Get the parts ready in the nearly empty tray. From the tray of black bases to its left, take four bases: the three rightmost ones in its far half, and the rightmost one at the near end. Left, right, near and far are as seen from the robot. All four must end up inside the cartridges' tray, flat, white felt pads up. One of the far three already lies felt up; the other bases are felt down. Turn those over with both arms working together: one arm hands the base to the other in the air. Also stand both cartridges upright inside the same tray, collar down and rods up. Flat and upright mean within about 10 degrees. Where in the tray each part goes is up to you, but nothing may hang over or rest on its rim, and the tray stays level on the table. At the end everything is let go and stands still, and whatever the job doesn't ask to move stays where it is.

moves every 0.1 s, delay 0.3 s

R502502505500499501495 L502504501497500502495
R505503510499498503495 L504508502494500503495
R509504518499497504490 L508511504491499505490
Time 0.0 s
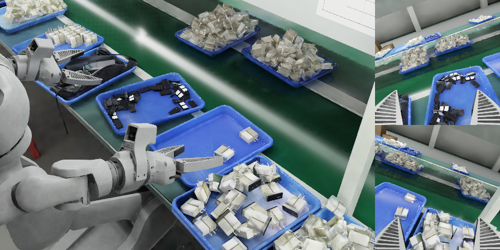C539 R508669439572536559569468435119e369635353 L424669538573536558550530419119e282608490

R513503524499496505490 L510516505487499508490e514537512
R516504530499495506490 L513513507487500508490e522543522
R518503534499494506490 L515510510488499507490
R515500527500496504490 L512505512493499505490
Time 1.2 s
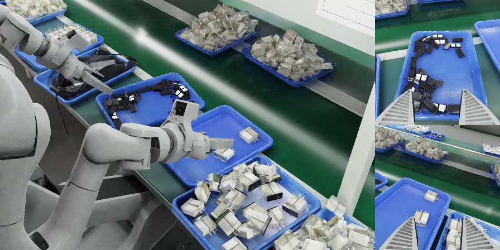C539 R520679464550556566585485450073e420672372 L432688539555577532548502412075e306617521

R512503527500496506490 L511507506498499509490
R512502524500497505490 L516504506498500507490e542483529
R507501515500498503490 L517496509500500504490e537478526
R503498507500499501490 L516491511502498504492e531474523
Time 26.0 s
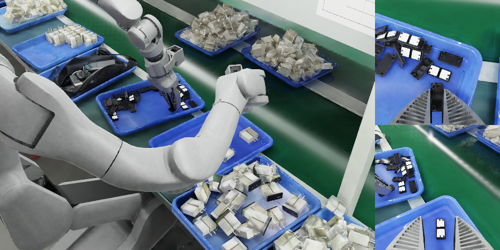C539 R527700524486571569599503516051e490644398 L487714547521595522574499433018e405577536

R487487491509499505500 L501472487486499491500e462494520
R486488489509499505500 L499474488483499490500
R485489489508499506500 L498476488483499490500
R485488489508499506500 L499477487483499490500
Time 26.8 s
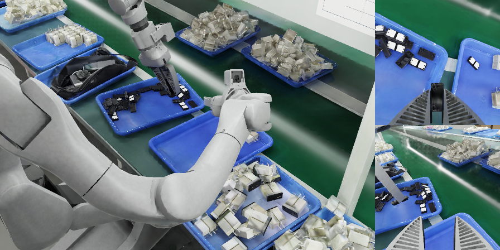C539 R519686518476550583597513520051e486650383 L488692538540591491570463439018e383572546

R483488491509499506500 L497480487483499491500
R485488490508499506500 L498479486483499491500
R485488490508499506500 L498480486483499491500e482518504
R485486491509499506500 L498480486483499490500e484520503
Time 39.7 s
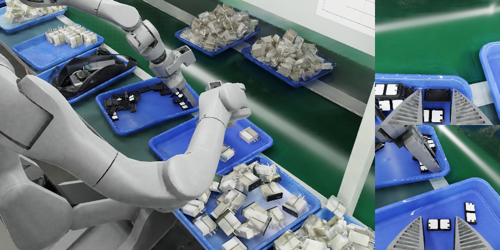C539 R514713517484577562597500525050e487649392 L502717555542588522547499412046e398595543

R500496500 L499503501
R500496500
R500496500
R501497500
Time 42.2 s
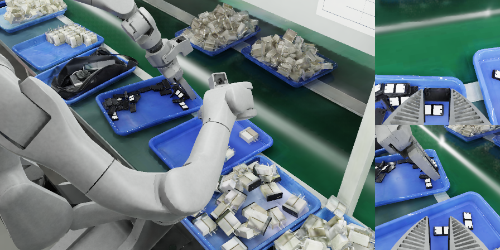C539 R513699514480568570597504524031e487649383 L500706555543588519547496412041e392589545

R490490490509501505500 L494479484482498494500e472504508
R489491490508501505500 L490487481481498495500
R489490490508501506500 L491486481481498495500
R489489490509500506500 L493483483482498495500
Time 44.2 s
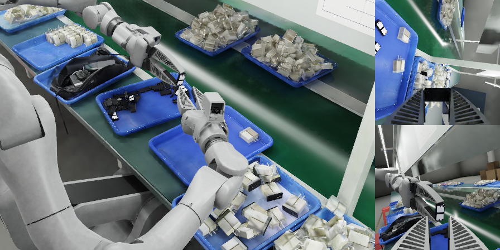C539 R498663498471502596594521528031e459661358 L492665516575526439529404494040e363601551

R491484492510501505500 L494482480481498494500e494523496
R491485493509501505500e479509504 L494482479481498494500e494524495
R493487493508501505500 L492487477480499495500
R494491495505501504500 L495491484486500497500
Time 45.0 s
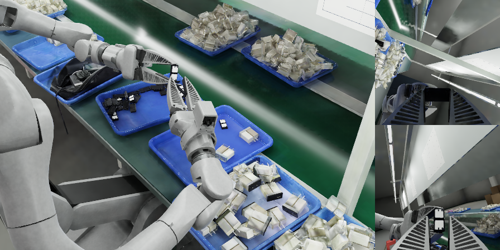C539 R492651493475477594591527531031e447666358 L488652501578485439514410540040e361615548

R499498499502501501500 L499496497496499498500
R498499500 L500497499497500499500
hold
Re501498496
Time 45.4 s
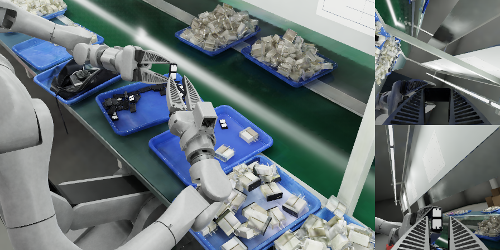C539 R492650492475474593591527532031e446667358 L487649500578479441511412546040e361616548

Re502498496
R500502500
hold
hold
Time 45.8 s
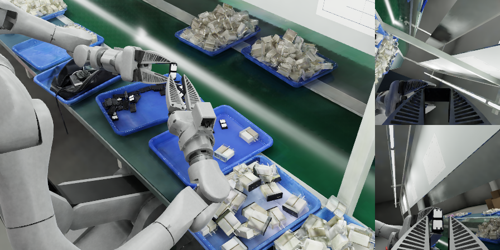C539 R492649492476473593591527532031e446667358 L487650499578479441512412547040e361617547

hold
R498499505498499500500
R497497509
R497495508499498500500
R497496507
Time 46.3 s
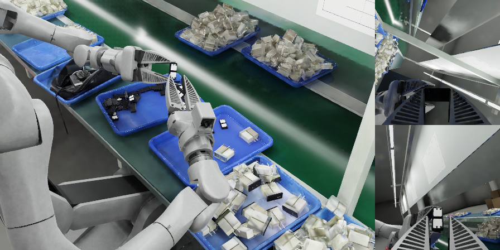C539 R491650492476474593591527531031e446667358 L487649499578479441512413547040e361617547

R498496507
R498497507
R499497505
R498498505
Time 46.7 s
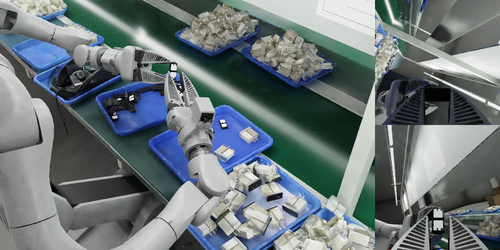C539 R490649495474475593590528532031e448666358 L487649499578479441512413547040e361617547

R498498506
R498498505
R499498504
R499499504
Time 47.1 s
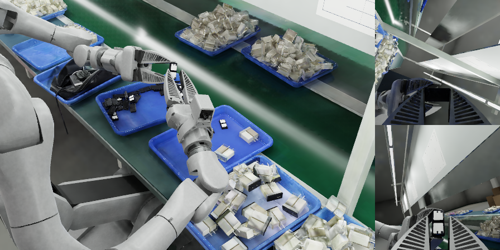C539 R490648497474475593590528532031e448667359 L487649499578479441512413547040e361617547

R499499503
R499500502
hold
hold
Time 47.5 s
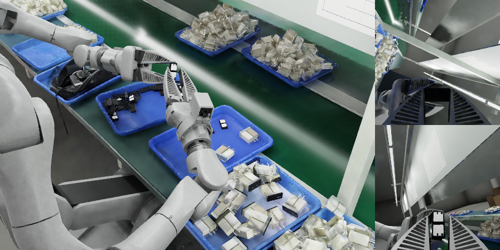C539 R490648498474475593590528532031e448667360 L487649499578479441512413547040e361617547

R500499501499500499495
R500500501499500499495
R500500500499500499490
R501500500500500500490
R501500500500500500490
R500499500500500500491
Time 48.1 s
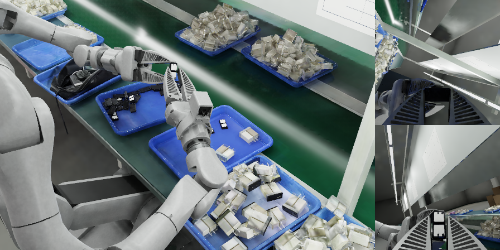C539 R489648499474476593590528532023e448667360 L487649499578479441512413547040e361617547

R500499500500500500495
R501500499500500500495 L499501500500500500514
R501500499500500500495 L498501501500500500509
R501499499500500500505 L496501502
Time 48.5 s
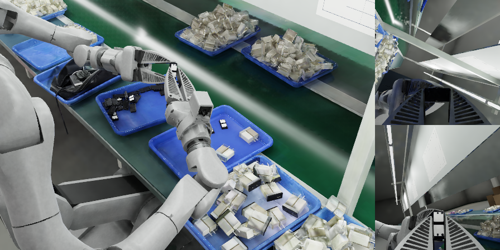C539 R489648499474476593590528532018e449667360 L487649499578479441512413547040e361617547

R501499498 L495502503
R502499498 L491504507502500500500
R503499497 L487506510503501500500
R505499496 L490509511508503499500
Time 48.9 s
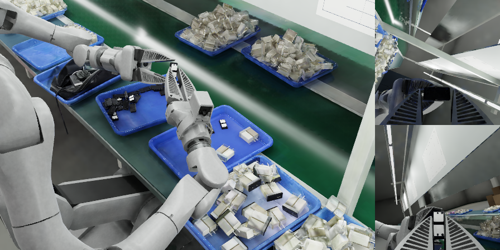C539 R490647498474476594591528532018e449667360 L487649500578478441511413547049e361616547

R506498495 L495511510514504499500
R507501496498500499500 L501509509517505498500
R507505497496499498500 L502509508518506498500
R505511499494499496500 L503508508518506498500
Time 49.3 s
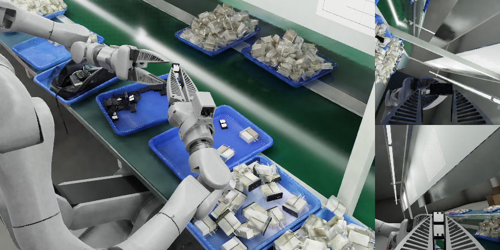C539 R491647497474476594591527532018e450666360 L483653504576484437513409539049e361615548

R504516502492498495500 L503507508519507498500
R504520504490498494500 L503507508519507498500
R504522505490498494500 L504506508518506498500
R503523505490498494500 L503507508518506498500
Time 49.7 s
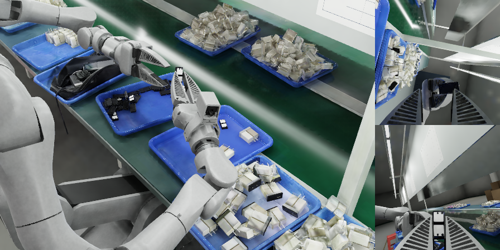C539 R494650497472483595591526531018e453665358 L483658507570500429513402512049e364611549

R504523505489498493500 L503507508519506498500e510479503
R504522505489498493500 L503507508519507497500e509478502
R503521505490498493500 L505504510519507496500
R503521506490499493500 L506505509519506497500
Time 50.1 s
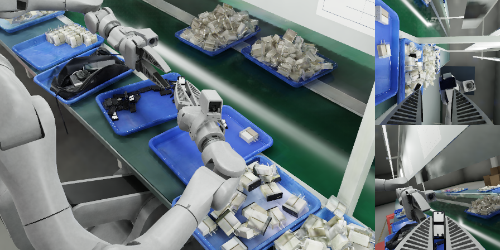C539 R495660498469499595593523530018e460661358 L483663510563519425512402485049e368605550

R503521506489499493500 L505506508519506498500
R503521505489498494500 L504507509519507498500
R504521505490498494500e514495509 L504508509519507497500
R505520505490498493500e513496511 L505507509518507497500
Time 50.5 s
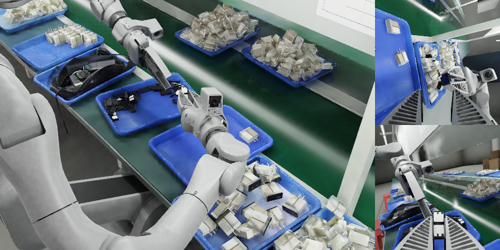C539 R497669501468517593594518529018e466658358 L484668514557538427506410458049e371598550

R503520506490498493500 L504508509518508498500e505482499
R503519506490498493500 L505508509519508498500e507482499
R505519505490498493500 L507505510519509497500
R506518505490498493500 L506507510518509497500
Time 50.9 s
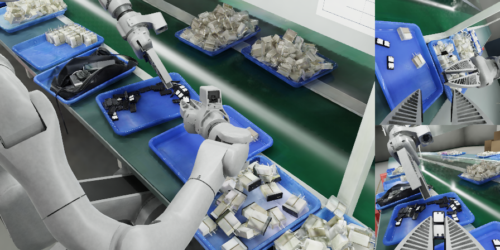C539 R498679502468534588595514529018e472656361 L484673518551556434499424435049e372593550

R506518506490498493500 L505508509518509498500
R506518506490499493500 L504509510518510498500
R506517506490499493500 L505509510517511498500
R505518506491498494500 L505509510516511499500
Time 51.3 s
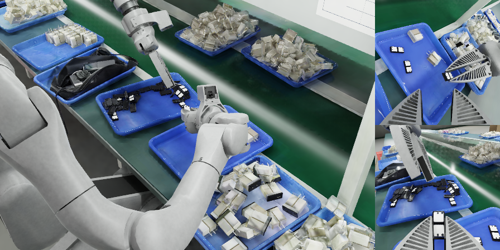C539 R499688504469550581595510530018e477653366 L486677523545571445489444418049e375587550

R505517507491498494500 L506509510516511499500
R505519507490498494500 L506509511516512499500
R504519507491498493500 L506509511516513499500
R504518507493499494500 L507508511515514500500
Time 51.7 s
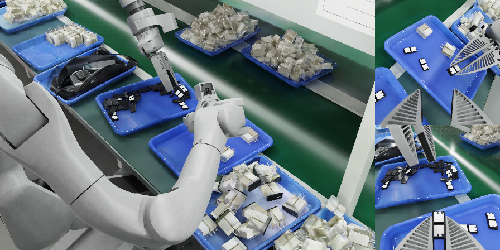C539 R501698506473564572595505531018e482651373 L487682528538582458476465409049e379584549

R503519506494499496500 L508509511514515501500
R502518504496500498500 L509508513513515501500
R501515503 L509508514513516502500
R500514501 L509508515512516503500
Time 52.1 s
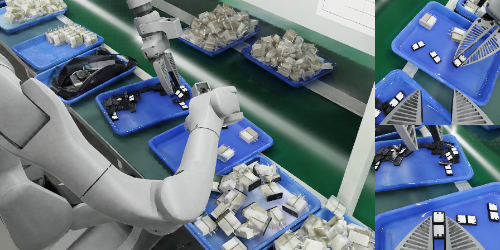C539 R502707508477575562595501533018e485650380 L488687534531591471459486410049e386581547

R498512501 L510508514511517503500
R497511500 L510509515510517503500
R497510499 L510509515510517504500
R497509499 L509510515510517504500
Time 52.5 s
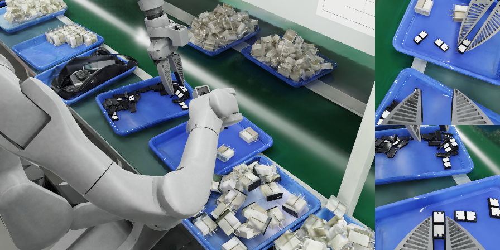C539 R503712509479576561595501532018e485651382 L490692541521596482440499420049e396578542

R497508500 L509510514510517504500
R497506500 L508512514510517505500
R497505500 L507513512508515504500
R497505499 L505512506505511503500
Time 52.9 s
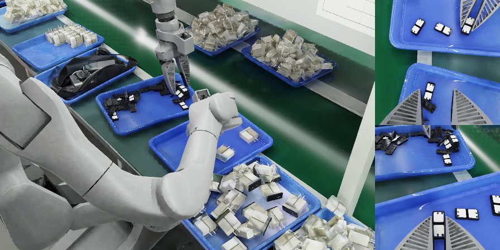C539 R503715509479576561595501532018e484652382 L493697549512599493423505436049e406578536

R497504499 L502513502503506502500
R498504499 L501513499501503501500
R498504499 L499512499
R498503499 L499511500
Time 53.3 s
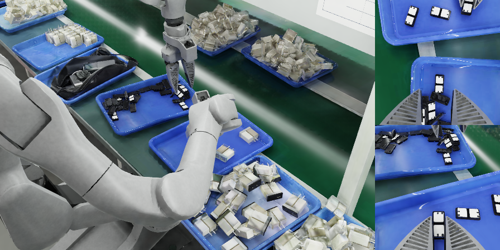C539 R503716509479576561595501532018e484652382 L495701554507600502413507451049e413581530

R498503500 L499509500501501500500
R498503500 L500508500e505500495
R498502500 L499508500e506500493
L504503499501502500500
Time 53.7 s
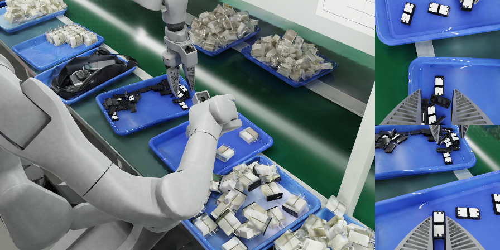C539 R503716509479576561595501532018e484652382 L496704554507600502412507453049e415583529

L503503499
L501503499
L499503499
L499502499
